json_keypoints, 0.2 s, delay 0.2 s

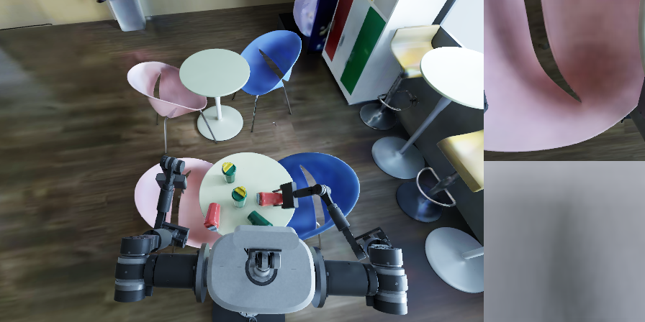R 499 -124 34, 9 72 -69, -98 -7 -19, 80. L 469 440 164, -4 3 -100, 0 -100 -3, 80. Camera -128 49 1456, 53 2 -85, 4 -100 0
{"right": {"points": [488.4, -210.5, 117.2, 547.9, -121.1, 43.9, 450.0, -127.7, 24.6]}, "left": {"points": [474.3, 436.3, 283.8, 468.9, 390.0, 162.4, 469.0, 490.0, 165.5]}}

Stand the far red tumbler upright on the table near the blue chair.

{"right": {"points": [490.9, -171.0, 145.4, 548.9, -119.3, 41.1, 450.1, -129.3, 29.2]}, "left": {"points": [474.3, 436.5, 283.9, 469.0, 390.2, 162.5, 469.0, 490.1, 165.6]}}
